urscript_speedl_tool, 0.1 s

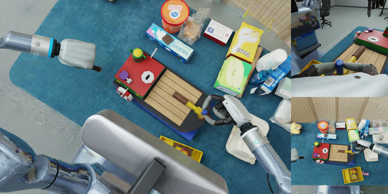R 192 837 91, -93 37 -9, -7 5 100, 15, tips -13 104 111, -28 121 133, -31 81 85, -49 78 81, -63 79 64. L -198 845 248, -2 96 -26, 98 -4 -21, 36, tips 17 96 122, 36 128 136, 29 80 71, 47 78 67, 63 84 55. Camera 1083, 0 99 17, 100 0 0

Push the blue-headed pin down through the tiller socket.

speedl(in_tool([0.009, 0.000, -0.017, 0.00, 0.00, 0.00]), a=5) # right
rq_move(160) # right
set_thumb([-0.009, -0.014, 0.030]) # right
set_index([-0.002, 0.034, 0.010]) # right
set_middle([0.000, 0.000, 0.000]) # right
set_ring([0.000, 0.000, 0.000]) # right
set_little([0.000, 0.000, 0.000]) # right
speedl(in_tool([0.001, 0.055, 0.014, -0.30, -0.52, -0.33]), a=5) # left
rq_move(138) # left
set_thumb([0.000, 0.000, 0.000]) # left
set_index([0.000, 0.000, 0.000]) # left
set_middle([0.000, 0.000, 0.000]) # left
set_ring([0.000, 0.000, 0.000]) # left
set_little([0.000, 0.000, 0.000]) # left
